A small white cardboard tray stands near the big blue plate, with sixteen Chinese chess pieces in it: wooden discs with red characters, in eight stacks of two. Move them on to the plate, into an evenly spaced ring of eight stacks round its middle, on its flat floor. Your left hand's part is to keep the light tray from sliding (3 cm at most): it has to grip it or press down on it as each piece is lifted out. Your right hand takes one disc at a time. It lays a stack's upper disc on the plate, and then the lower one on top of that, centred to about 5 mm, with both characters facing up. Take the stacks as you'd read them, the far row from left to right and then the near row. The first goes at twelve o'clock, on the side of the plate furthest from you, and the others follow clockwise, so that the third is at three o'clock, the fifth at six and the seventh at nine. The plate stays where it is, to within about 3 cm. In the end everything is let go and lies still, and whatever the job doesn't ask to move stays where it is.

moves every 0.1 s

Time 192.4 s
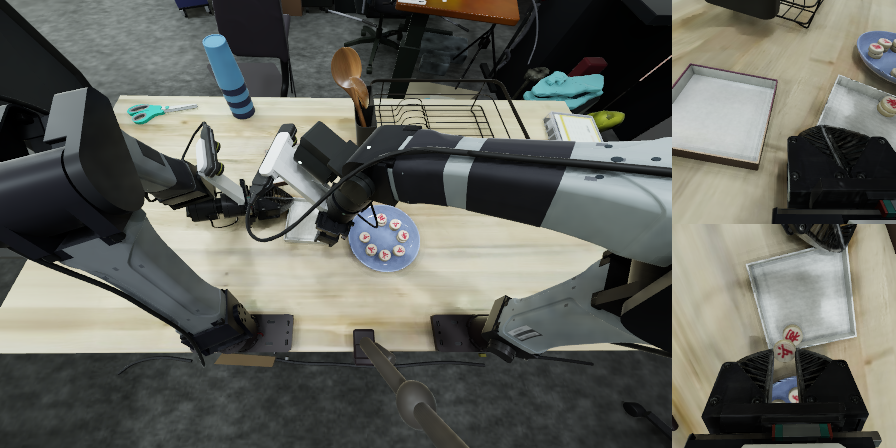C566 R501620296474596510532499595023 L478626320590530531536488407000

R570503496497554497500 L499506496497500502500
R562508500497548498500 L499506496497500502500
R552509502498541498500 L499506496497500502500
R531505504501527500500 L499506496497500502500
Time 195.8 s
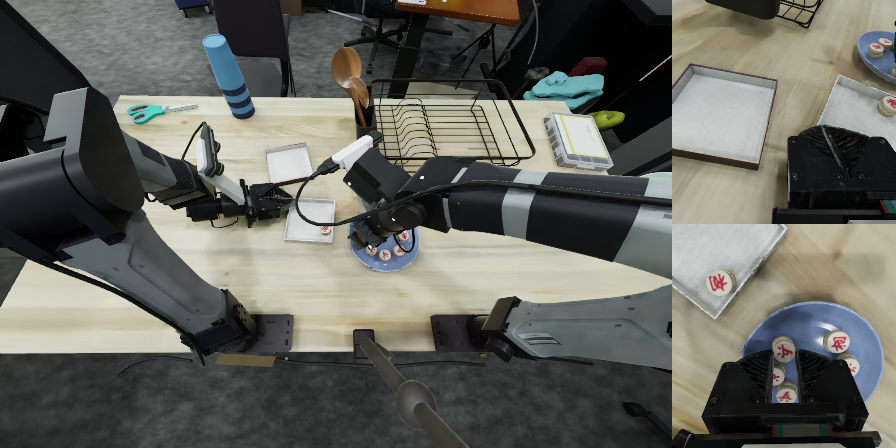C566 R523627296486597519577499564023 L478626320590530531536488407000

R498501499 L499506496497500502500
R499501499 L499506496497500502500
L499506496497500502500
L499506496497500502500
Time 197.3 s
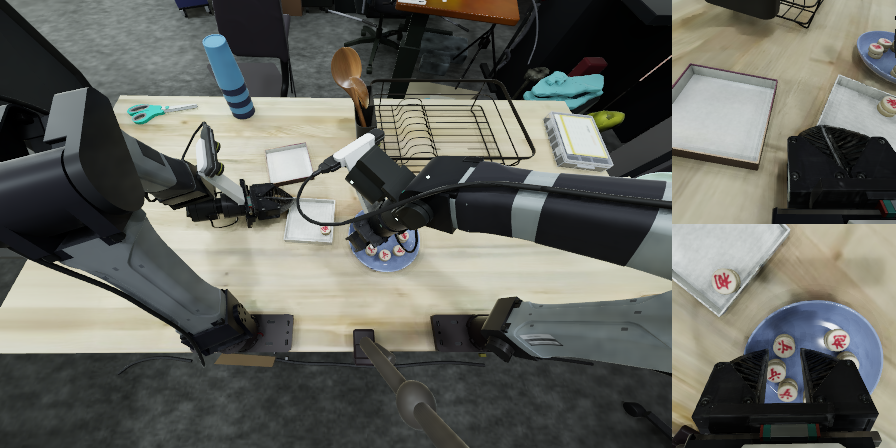C566 R523625295484597519577500564036 L478626320590530531536488407000

R485471503503488503500 L499506496497500502500
R471472509503479504500 L499506496498500502500
R457478511503466503500 L499506496498500502500
R451490508502457501500 L499506496497500502500
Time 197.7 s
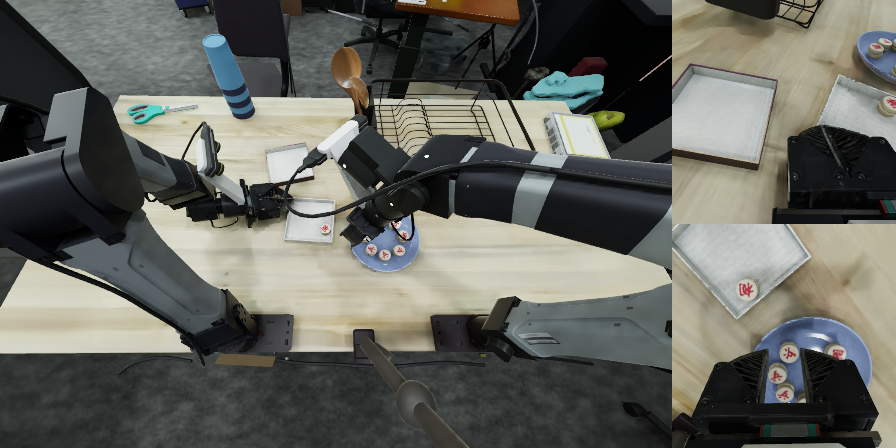C566 R518620298480596518566500575036 L478626320590530531536488407000

R449501504501452499500 L499506495497500502500
R448504502501450500500 L499506496497500502500
R454505500502456501500 L499506496497500502500
R461504498502463502500 L499506496497500502500
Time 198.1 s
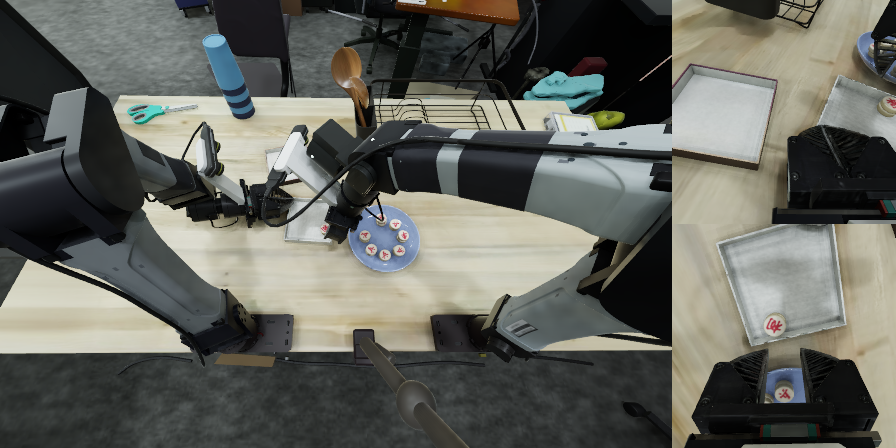C566 R504625301478597505525500597036 L478626320590530531536488407000

R474501496502475502500 L499506496497500502500
R481498496502485503500 L499506496497500502500
R486495496501491503500 L499506496497500502500
R487494497501495503500 L499506496498500502500
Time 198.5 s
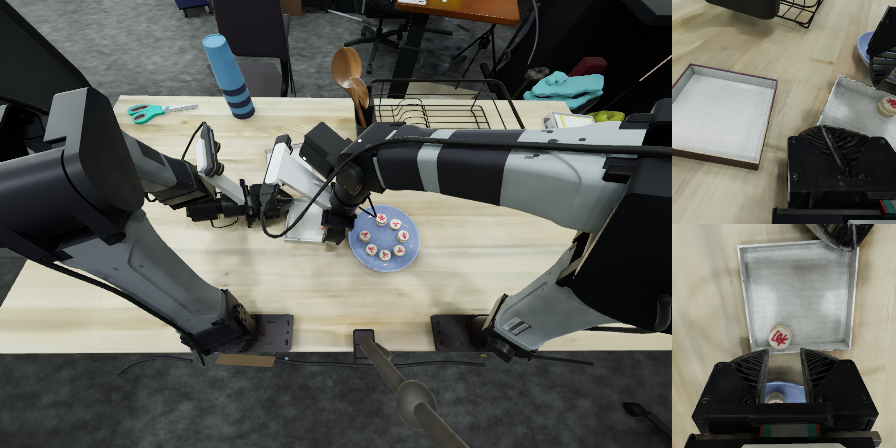C566 R501627300477597503510500599036 L478626320590530531536488407000

R488494497501496502500 L499506496498500502500
R488494497501497502500 L499506496497500502500
R489494497500497502500 L499506495497500502500
R489494497500497502500 L499506496497500502500
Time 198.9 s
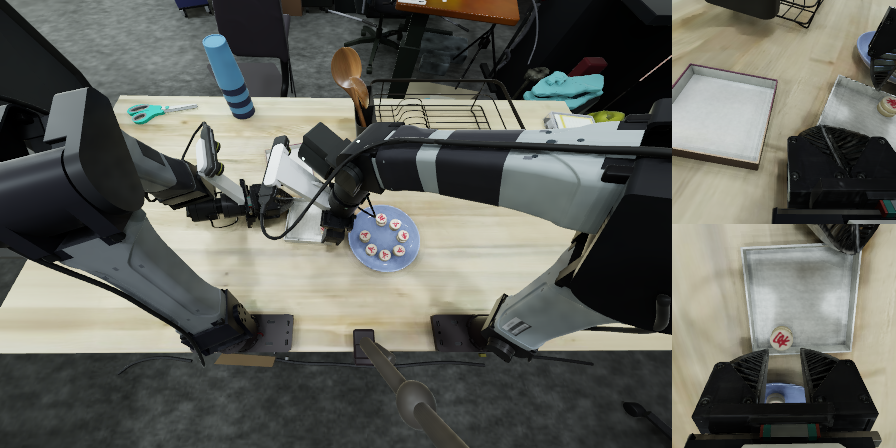C566 R500626300476597503509499600036 L478626320590530531536488407000

R490494498500498502500 L499506496497500502500
R494496499 L499506496497500502500
R498498499 L499506496497500502500
L499506496497500502500
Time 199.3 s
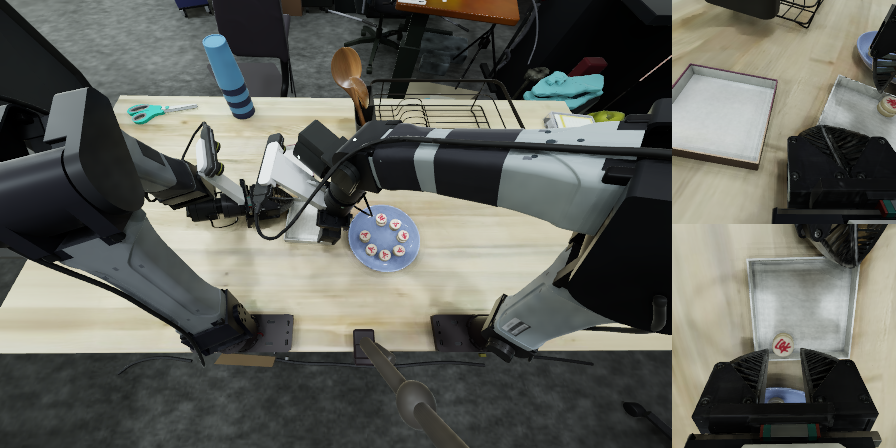C566 R498625300475597502507499600036 L478626320590530531536488407000

L499506496497500502500
L499506496497500502500
L499506496498500502500
R500502499 L499506496498500502500
R499505497499500499500 L499506496497500502500
R500508497 L499506495497500502500
R500510498499500498500 L499506496497500502500
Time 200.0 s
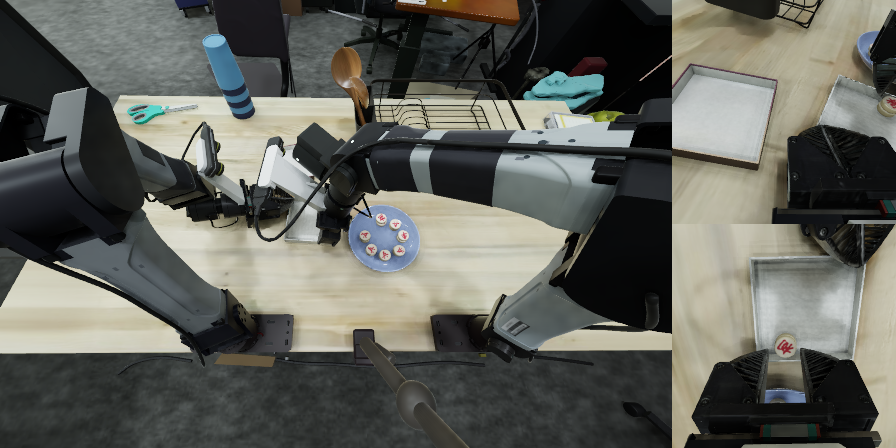C566 R498626299476597501507500600036 L478626320590530531536488407000

R500508499 L499506496497500502500
R499507500 L499506496497500502500
R499504501 L499506496497500502500
R499502501 L499506496497500502500
